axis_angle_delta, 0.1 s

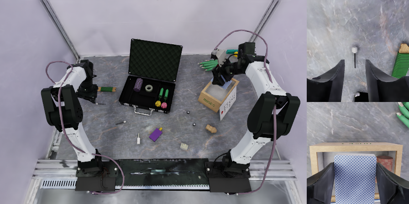R 433 -293 158, 48 46 -75, 75 -65 9, 63. L 366 379 61, -1 34 -94, 100 -2 -2, 32. Camera -112 15 859, 49 3 -87, 1 -100 -3

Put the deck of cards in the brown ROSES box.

right position: -0.2 -0.9 -1.7; rotation: 0.77 0.61 0.18 2.6; gripper: 2.3
left position: 0.0 0.0 0.0
